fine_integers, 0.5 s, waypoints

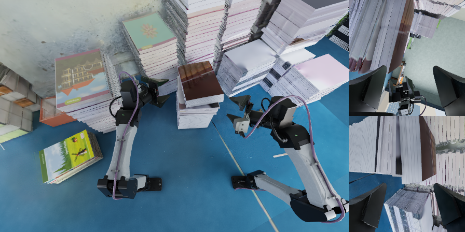R 308 -139 368, 49 80 -35, 50 6 86, 87. L 406 158 399, 76 -60 -26, 31 -1 95, 86. Camera -7 116 921, 45 1 -89, -2 -100 -2
30817,-13875,36776,11571,22251,17436,8700,40565,15804,39908,15951,9655,5038,8619

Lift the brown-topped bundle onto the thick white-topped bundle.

done
